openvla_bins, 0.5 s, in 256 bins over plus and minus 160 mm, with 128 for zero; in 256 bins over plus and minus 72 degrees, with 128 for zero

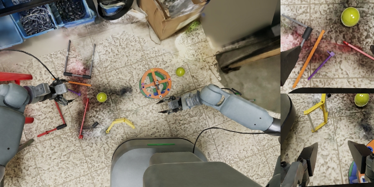R 106 83 904, -76 25 60, -29 -96 4, 49. L -373 -15 847, 32 -9 94, 32 95 -2, 100. Camera 1105, 9 -5 -100

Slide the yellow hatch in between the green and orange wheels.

45 159 182 132 129 109 126 124 127 127 128 128 127 253
